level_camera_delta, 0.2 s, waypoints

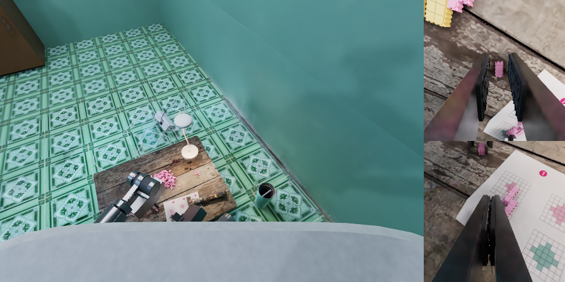R -185 963 268, -59 71 40, 57 1 82, 0. L -279 963 315, 0 100 -1, 56 1 83, 15. Base. Camera 984, -1 80 60, 100 1 0

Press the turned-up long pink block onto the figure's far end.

R500500500 L500502500500500500499 B500500500
